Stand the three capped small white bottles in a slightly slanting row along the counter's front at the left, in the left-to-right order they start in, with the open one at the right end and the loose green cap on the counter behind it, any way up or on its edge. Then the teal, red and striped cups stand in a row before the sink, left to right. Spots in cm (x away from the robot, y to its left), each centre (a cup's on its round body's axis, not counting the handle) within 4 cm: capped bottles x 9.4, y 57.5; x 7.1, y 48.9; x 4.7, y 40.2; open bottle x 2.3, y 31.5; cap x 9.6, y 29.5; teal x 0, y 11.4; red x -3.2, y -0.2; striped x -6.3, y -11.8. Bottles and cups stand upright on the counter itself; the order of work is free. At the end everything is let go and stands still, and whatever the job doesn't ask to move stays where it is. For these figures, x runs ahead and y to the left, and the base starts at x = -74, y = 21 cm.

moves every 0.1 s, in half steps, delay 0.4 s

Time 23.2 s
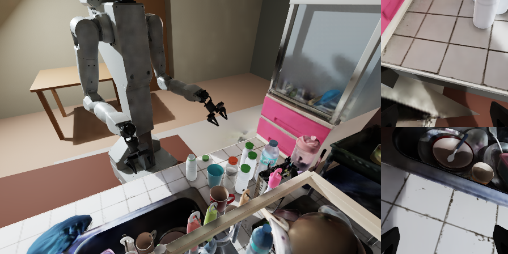C535 R442676409543564437428482432089e347641525 L554670505560561448427513433089e445641610 E500549

B519503500
B519504500
B519504500
B519504500
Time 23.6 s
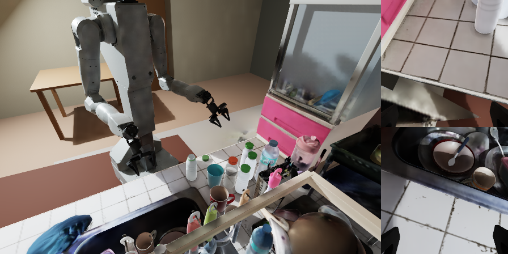C535 R445676406543564437428482432089e350641522 L557670502560561448427513433089e448641608 E500549

B519503500
B519503500
B519503500
B519503500
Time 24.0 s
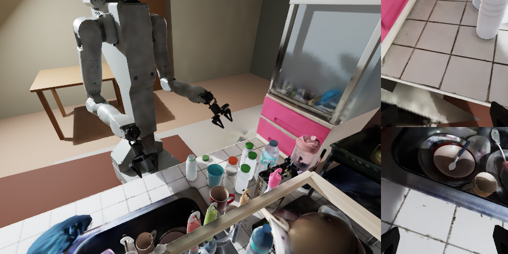C535 R449676402543564437428482432089e354641519 L561670499560561448427513433089e452641604 E500549

B519504500
B519504500
B519504500
B519503500
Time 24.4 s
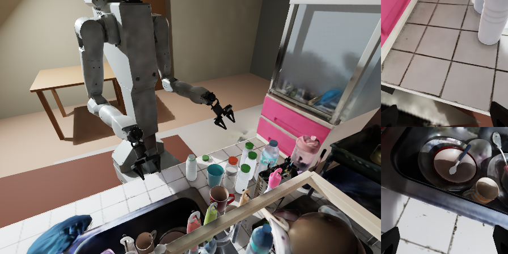C535 R452676400543564437428482432089e357641516 L564670496560561448427513433089e455641601 E500549

B519503500
B519503500
B519503500
B519504500
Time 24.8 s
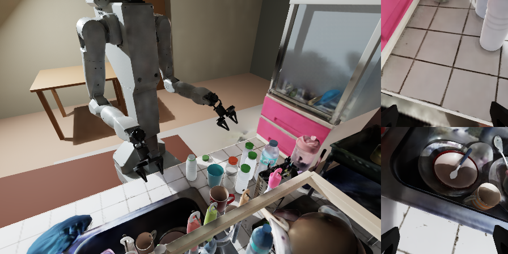C535 R457676396543564437428482432089e362641512 L568670492560561448427513433089e459641598 E500549

B519504500
B519504500
B519503500
B519503500
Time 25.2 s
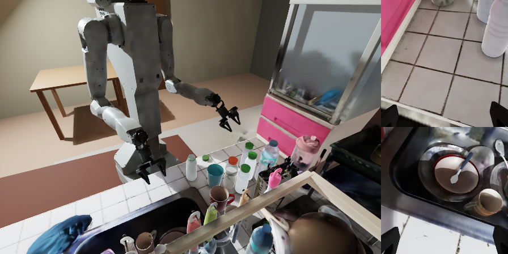C535 R460676393543564437428482432089e365641510 L572670490560561448427513433089e463641595 E500549

B519503500
B519503500
B519504500
B519504500
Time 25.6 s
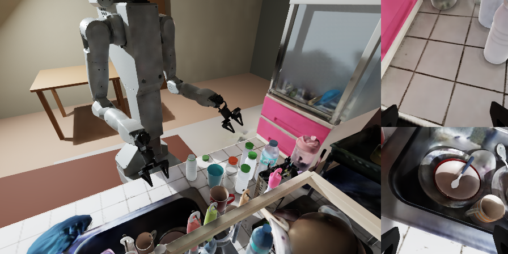C535 R464676390543564437428482432089e369641506 L576670486560561448427513433089e467641591 E500549

B519504500
B519503500
B519503500
B519503500
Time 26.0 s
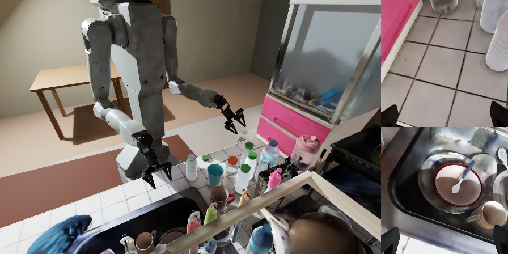C535 R467676387543564437428482432089e372641503 L579670483560561448427513433089e470641588 E500549

B519503500
B519504500
B520504500
B520504500
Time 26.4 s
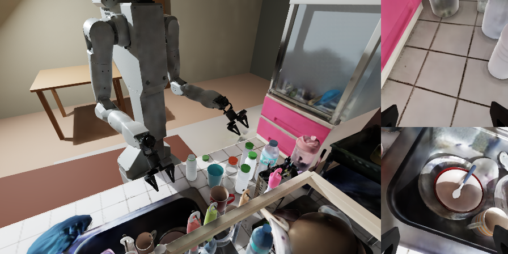C535 R471676383543564437428482432089e376641500 L583670480560561448427513433089e474641585 E500549

B520503500
B519503500
B519503500
B519503500
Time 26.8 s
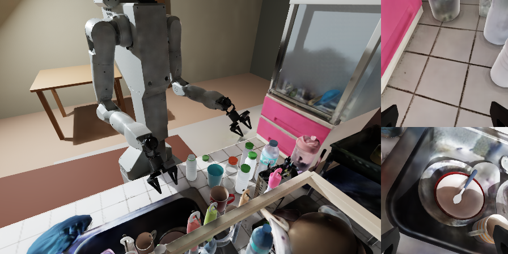C535 R474676381543564437428482432089e379641497 L586670477560561448427513433089e477641582 E500549

B519504500
B519504500
B519504500
B519503500
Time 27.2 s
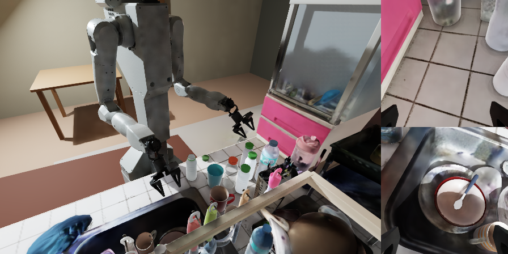C535 R478676377543564437428482432089e383641493 L590670473560561448427513433089e481641579 E500549

B519503500
B519503500
B519503500
B519504500
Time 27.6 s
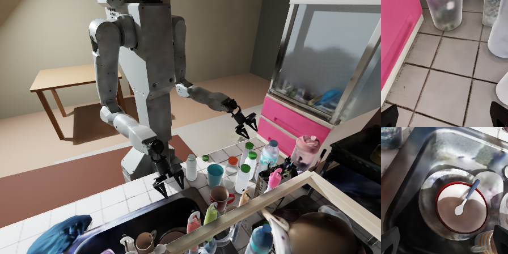C535 R482676374543564437428482432089e387641490 L594670470560561448427513433089e485641575 E500549

B519504500
B514503500
B509502500
B505502500
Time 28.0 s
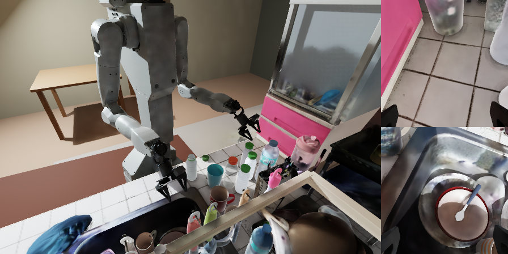C535 R485676371543564437428482432089e390641487 L597670467560561448427513433089e488641573 E500549

hold
hold
hold
hold
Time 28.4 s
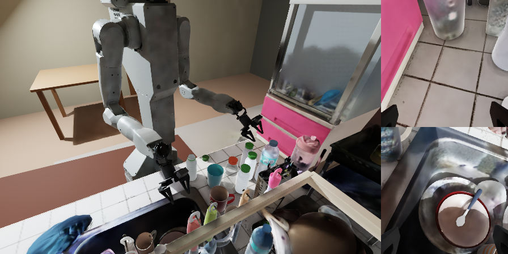C535 R488676369543564437428482432089e393641485 L600670465560561448427513433089e491641570 E500549

R511498500500500500460 L479506502500500500485
R523496502500500500460 L459512503500500500485
R544492508504502498468 L421520506500502500494
R561486507507506498489 L386536506500506503500
R567484507515514498500 L364546509500518508500
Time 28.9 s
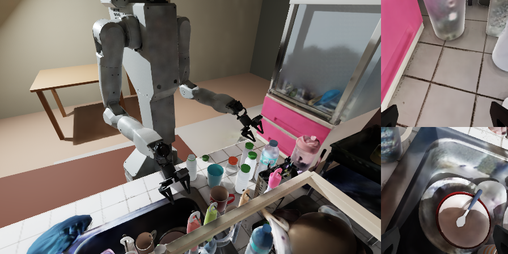C535 R488676369543564437428482432082e394641485 L600669465560561448427514433085e490641571 E500549

R567484507524520495500 L363544513502528510500
R564484507528522493500 L368538514502540513500
R558484507527522495500 L376538517505548513500
R557486509527522495500 L382538519505546510500
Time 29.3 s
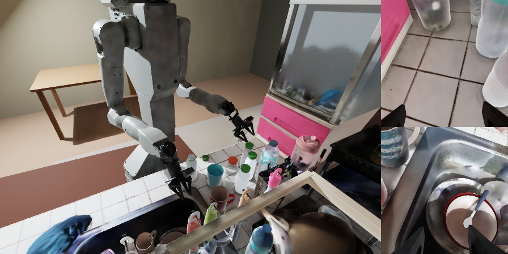C535 R497676371539568439425485435042e404641486 L580674465555562444423512437074e481640578 E500549

R558488510527520495500e464492383 L380536518505542510500
R547490499524518500500e474490384 L376534511502532510500
R536494490526522505500e509486405 L382534511500522506500
R554488498521516503500e529484429 L397528509500510503500
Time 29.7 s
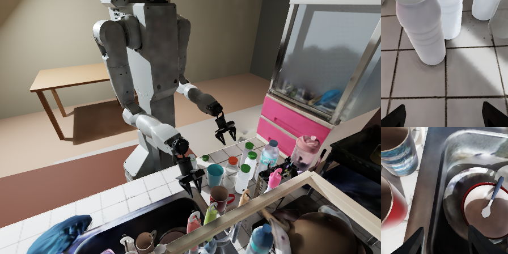C535 R508674373534577446415500447042e420640485 L554682466530567432407505464074e478637594 E500549

R567480504511506500500e542484454 L413524507
R551478498 L441514503
R521492495 L459508500
R506500497 L482502499
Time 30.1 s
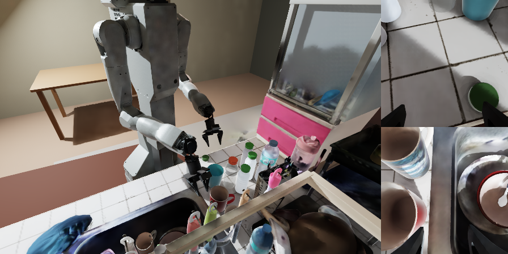C535 R514675374528584454410506456042e420638475 L530688468514569429402501481074e477634603 E500549

Re498498490 L494500500
Re495498490
R503496497
R500496494
